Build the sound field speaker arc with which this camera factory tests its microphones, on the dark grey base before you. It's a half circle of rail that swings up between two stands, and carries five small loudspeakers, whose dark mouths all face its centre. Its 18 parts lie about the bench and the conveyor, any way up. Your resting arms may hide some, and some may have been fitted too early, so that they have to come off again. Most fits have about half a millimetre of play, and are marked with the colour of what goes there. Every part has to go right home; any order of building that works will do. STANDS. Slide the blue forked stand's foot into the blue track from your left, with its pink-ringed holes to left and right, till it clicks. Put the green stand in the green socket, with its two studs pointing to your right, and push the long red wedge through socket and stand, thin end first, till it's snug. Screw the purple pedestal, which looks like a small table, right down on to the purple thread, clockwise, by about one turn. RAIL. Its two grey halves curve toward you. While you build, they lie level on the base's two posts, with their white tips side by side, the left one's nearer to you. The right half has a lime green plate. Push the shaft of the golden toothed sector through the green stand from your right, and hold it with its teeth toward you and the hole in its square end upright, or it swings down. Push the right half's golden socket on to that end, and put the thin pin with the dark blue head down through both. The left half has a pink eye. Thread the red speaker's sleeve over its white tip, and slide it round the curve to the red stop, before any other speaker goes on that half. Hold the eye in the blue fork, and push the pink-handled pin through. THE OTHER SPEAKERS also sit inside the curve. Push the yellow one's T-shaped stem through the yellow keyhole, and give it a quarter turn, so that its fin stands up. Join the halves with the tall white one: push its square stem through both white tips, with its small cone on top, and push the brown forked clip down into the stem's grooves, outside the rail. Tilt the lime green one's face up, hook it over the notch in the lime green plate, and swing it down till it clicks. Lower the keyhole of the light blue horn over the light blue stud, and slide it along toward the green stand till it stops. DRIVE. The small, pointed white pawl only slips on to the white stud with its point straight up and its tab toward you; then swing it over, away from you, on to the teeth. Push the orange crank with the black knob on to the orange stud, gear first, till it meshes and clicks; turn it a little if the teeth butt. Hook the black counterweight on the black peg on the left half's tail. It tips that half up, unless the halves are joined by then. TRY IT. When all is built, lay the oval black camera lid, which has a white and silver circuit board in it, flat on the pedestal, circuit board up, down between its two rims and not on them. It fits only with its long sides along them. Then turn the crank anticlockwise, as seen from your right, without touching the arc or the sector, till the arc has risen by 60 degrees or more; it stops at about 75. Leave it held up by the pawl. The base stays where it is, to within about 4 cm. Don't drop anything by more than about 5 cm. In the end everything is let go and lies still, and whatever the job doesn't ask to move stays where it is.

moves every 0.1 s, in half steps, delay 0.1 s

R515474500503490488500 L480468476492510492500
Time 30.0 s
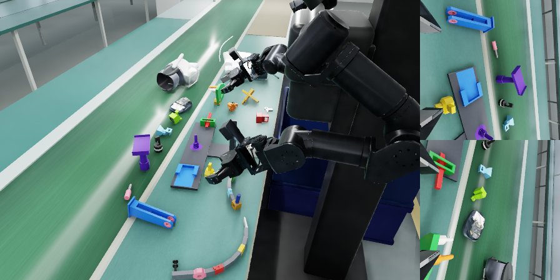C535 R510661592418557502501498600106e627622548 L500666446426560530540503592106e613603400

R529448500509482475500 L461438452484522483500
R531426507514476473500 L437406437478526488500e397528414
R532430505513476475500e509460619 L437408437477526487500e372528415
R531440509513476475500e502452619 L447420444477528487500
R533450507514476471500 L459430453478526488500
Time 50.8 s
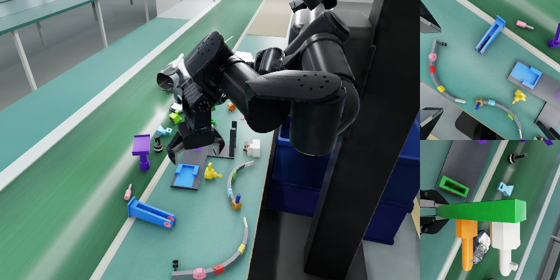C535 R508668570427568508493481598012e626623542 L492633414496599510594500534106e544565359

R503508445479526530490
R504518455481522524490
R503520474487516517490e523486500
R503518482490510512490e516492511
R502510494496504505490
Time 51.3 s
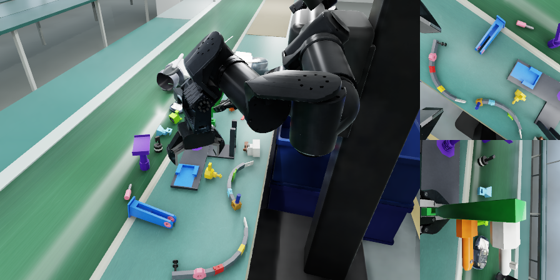C535 R507670558415551514516499599012e634618531 L492633414496599510594500534106e544565359

hold
hold
R499496502
R499496502
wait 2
R498502499
R498510499501500502490
R500510500e506500539
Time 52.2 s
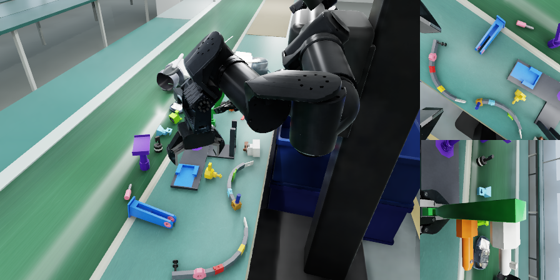C535 R508671558414549515517500599012e634618532 L492633414496599510594500534106e544565359

R500510500e508500552
R498506499
R499508498
R500508500e501500540
R500512500e500498552
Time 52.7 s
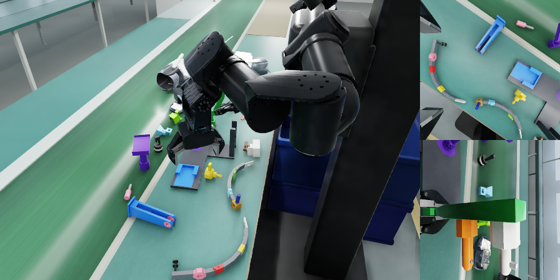C535 R508673558414549515518500598012e635618539 L492633414496599510594500534106e544565359

R498514499
R499512498
R500500500
hold
hold
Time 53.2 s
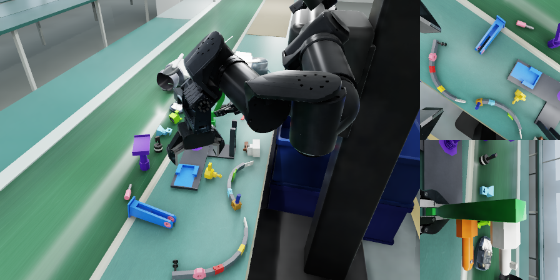C535 R508675558414549515517500599012e636618545 L492633414496599510594500534106e544565359

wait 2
R500504500
R500508500
R500512500e499498535
R500512500e497498543
R500512500
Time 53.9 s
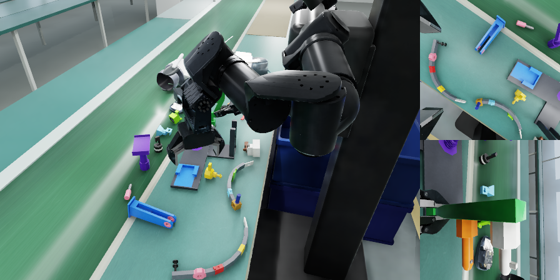C535 R508676558414549515518501598012e635618547 L492633414496599510594500534106e544565359

R500514500
R500514500
R500514500e495500526
R502514499e494498529
R502514499
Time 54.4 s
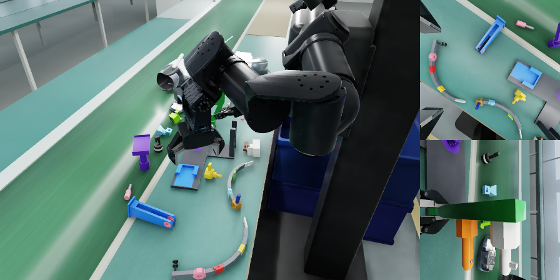C535 R508678558414549515518501598012e634618552 L492633414496599510594500534106e544565359

R502512499
R500506500
R500502500
Re498498514
Re498498514
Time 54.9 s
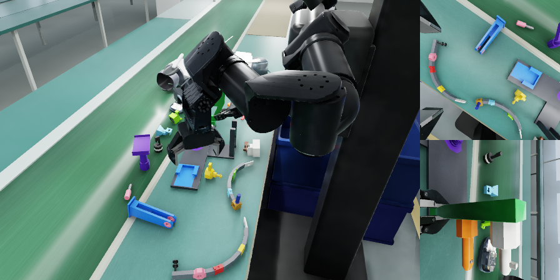C535 R508680558414549515517500599012e634618554 L492633414496599510594500534106e544565359

hold
hold
hold
R500500500500500500520
R500500500500500500520
R500502500500500500517
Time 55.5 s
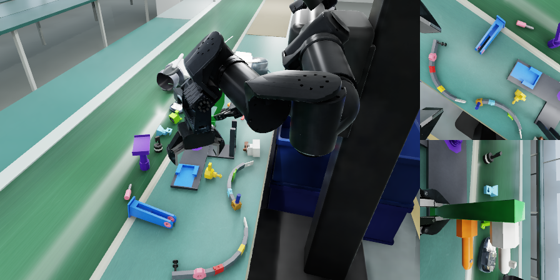C535 R508680558414549515517500599020e634617555 L492633414496599510594500534106e544565359

R500502500500500500505
hold
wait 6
R524486496500500500505
R548474490500500500505
R561470490
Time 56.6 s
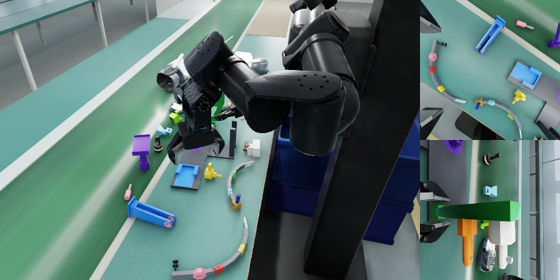C535 R510678557414548515517500599033e636616556 L492633414496599510594500534106e544565359

R560474492
R553482504504494495500
R548490513505486489500
R541500532510474480500
R537506546513466475500
